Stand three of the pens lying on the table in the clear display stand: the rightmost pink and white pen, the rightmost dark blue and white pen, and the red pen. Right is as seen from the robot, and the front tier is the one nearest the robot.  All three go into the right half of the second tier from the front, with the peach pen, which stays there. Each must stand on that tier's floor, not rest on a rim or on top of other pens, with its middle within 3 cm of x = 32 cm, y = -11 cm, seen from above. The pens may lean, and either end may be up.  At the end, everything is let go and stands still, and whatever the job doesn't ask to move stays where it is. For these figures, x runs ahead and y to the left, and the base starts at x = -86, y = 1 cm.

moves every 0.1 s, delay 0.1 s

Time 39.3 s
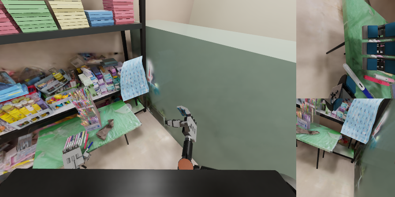C543 R547647354428557540434460437140e608635259 L374719319467594506413467537028e397640246 E500543

L499505502
L499505502
L498505501
L498504500e506503495
L498504499e507504492
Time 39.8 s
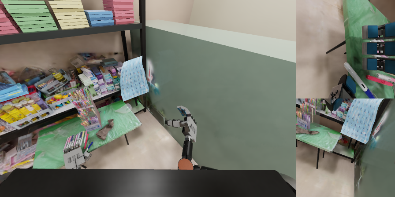C543 R547647354428557540434460437140e608635259 L374721320467594506413467538028e399640252 E500543

L498504499
L497504499
L499504500
L499503500e503504493
L499503500e503504494
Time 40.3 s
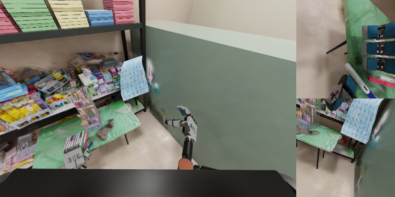C543 R541645348428557540433460437140e602634254 L367721315467594506413467537028e395639245 E500543

L499504500
L499503499
L500503500
L500503500
L499502500
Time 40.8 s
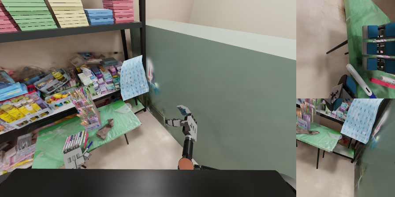C543 R541644348428557540433460437140e602634254 L367721315467594506413467537028e396639243 E500543

L499503500
L500503500
L500502501
L499503501
L499504500
